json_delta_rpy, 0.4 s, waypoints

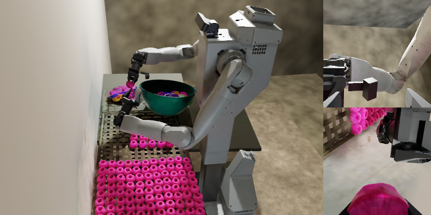R 538 -182 358, 33 78 -53, -1 56 83, 41. L 509 -67 372, -52 -58 63, -84 49 -24, 59. Camera 537 1515 1332, -10 -82 -56, -99 12 0

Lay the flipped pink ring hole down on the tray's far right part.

{"right": {"position": {"x": 65.2, "y": -32.5, "z": -102.6}, "rotation": {"roll": -16.7, "pitch": 7.8, "yaw": 2.4}, "grip": 0.40}, "left": {"position": {"x": 3.4, "y": 4.2, "z": -1.0}, "rotation": {"roll": 0.1, "pitch": -0.2, "yaw": -0.3}, "grip": 0.67}}
